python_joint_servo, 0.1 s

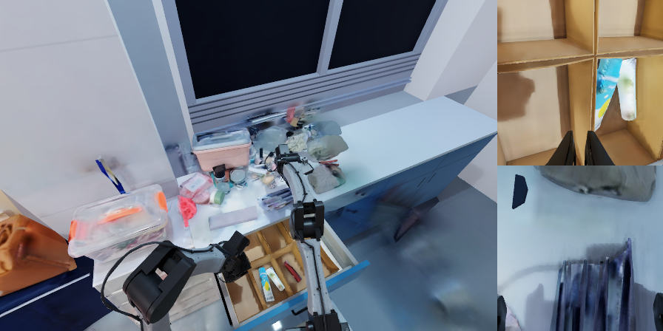R joints 2 155 153 -70 23 66, 578 -277 78, 30 -39 -87, -91 -41 -13, 98. L joints -41 105 47 -14 9 -62, 237 -13 -25, 11 -31 -94, 32 -89 33, 10. Camera -83 -31 886, 70 -3 -71, -7 -100 -2
right.servo_j([0.032, 2.698, 2.666, -1.224, 0.409, 1.152])
right.gripper.move(0.098)
left.servo_j([-0.720, 1.840, 0.814, -0.248, 0.164, -1.086])
left.gripper.move(0.010)

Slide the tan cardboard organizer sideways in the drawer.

right.servo_j([0.037, 2.690, 2.645, -1.228, 0.431, 1.160])
left.servo_j([-0.723, 1.842, 0.815, -0.258, 0.162, -1.089])
left.gripper.move(0.009)
